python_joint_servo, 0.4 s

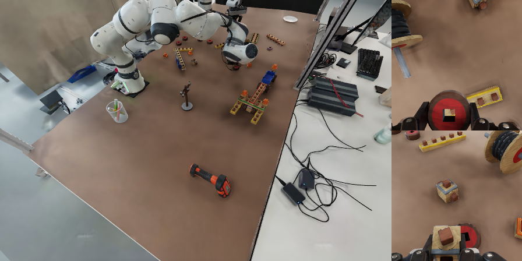R joints 4 58 35 -82 24 127 -111, 533 -26 65, -38 63 -68, 86 52 0, 32. L joints -12 -2 -26 -142 0 140 12, 374 246 152, 0 0 -100, -75 -66 0, 51. Camera 821 -1087 765, -29 48 -83, 87 49 -2
right.servo_j([0.070, 1.009, 0.603, -1.430, 0.411, 2.225, -1.934])
right.gripper.move(0.032)
left.servo_j([-0.216, -0.037, -0.450, -2.483, -0.003, 2.446, 0.201])
left.gripper.move(0.051)

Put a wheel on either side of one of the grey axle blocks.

right.servo_j([0.074, 1.022, 0.603, -1.414, 0.409, 2.221, -1.933])
right.gripper.move(0.000)
left.gripper.move(0.011)
